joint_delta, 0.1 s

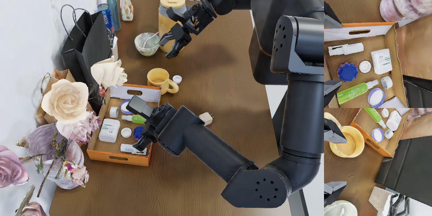R joints 34 -28 -1 -141 -17 55 5, 337 -227 157, 69 24 -69, 39 -92 7, 74. L joints -6 46 -36 -116 71 46 40, 397 170 104, 55 -18 -81, -29 -96 2, 95. Camera 275 698 950, 5 -61 -79, -100 -7 -1

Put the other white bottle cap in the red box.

R489465516474489597513494 L573576535452468460430507
